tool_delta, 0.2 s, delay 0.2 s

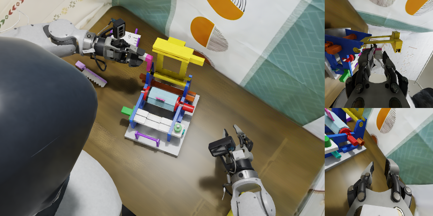R 213 954 268, -13 23 96, 85 -47 23, 31. L -67 888 491, 98 11 -18, 14 -98 17, 20. Camera 1105, 0 94 33, 100 0 0

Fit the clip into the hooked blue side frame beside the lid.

R500500500500500500500 L505500509495506492480
